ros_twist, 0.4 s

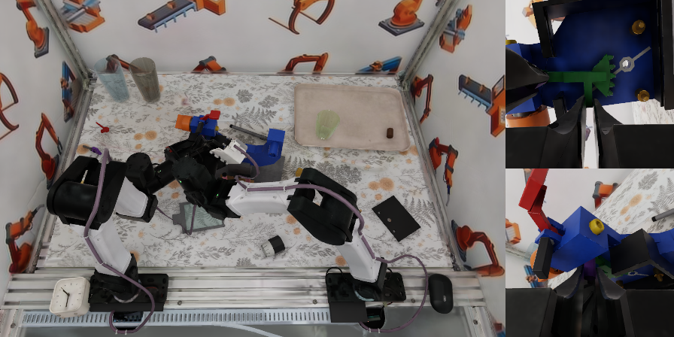R 352 119 180, 99 -12 -8, -14 -67 -73, 11. L 374 154 132, 64 -76 -8, 3 12 -99, 7. Camera -172 7 954, 49 -2 -87, -1 -100 2

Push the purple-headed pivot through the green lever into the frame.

right_twist: {linear: {x: -0.009, y: 0.009, z: -0.003}, angular: {x: -0.01, y: 0.00, z: 0.04}}
right_gripper: {position: 0.000}
left_twist: {linear: {x: 0.000, y: 0.000, z: 0.000}, angular: {x: 0.00, y: 0.00, z: 0.00}}
left_gripper: {position: 0.018}
